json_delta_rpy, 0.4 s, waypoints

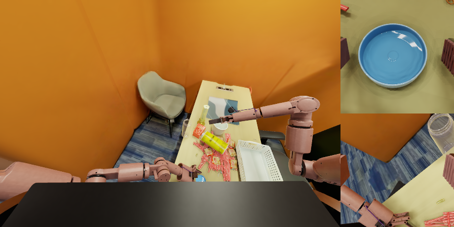R 425 -224 341, 27 75 -61, 53 -64 -56, 81. L 220 -190 19, -10 -73 -67, -99 12 1, 80. Base. Camera 60 0 795, 69 0 -73, -1 -100 0

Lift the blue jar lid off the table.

{"right": {"position": {"x": 0.1, "y": 0.0, "z": 0.3}, "rotation": {"roll": 0.0, "pitch": 0.1, "yaw": 0.0}}, "left": {"position": {"x": 0.9, "y": -3.1, "z": -3.4}, "grip": 0.78}, "base": {"forward": -0.2, "left": 0.0, "turn_left": 0.0}}
